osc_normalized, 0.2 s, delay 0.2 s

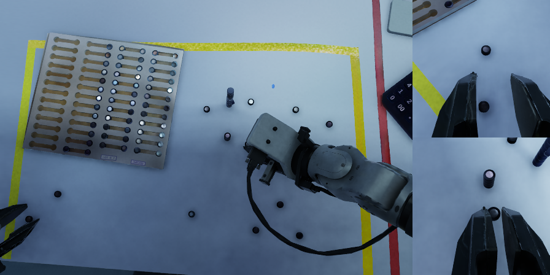R 270 -53 32, 31 64 -70, 90 -44 -1, 10. L 148 293 41, 56 -53 -64, -68 -73 1, 25. Camera 155 -1 689, 19 3 -98, 3 -100 -3

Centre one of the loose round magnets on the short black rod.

[0.003, 0.008, 0.001, 0.000, 0.000, 0.000, 1.00, -0.015, 0.022, -0.013, 0.013, 0.010, 0.015, 0.38]
